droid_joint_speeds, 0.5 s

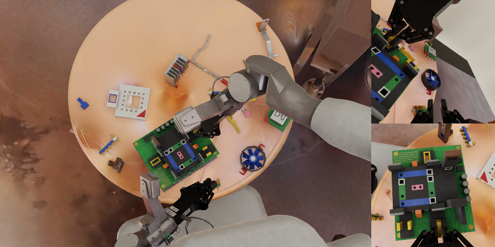R joints 35 30 -69 -65 -3 5 54, 359 -76 87, -9 48 -87, 99 17 -1, 7. L joints 19 8 27 -66 -24 -5 -42, 218 -67 89, 39 -88 -25, -57 -45 68, 13. Camera 113 32 1304, 22 -7 -97, -30 -95 0

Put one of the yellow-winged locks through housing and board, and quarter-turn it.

[-0.67, 0.07, 0.52, -0.61, 0.44, 0.99, -1.01, 1.00, 0.00, 0.00, 0.00, 0.00, 0.00, 0.00, 0.00, 0.83]
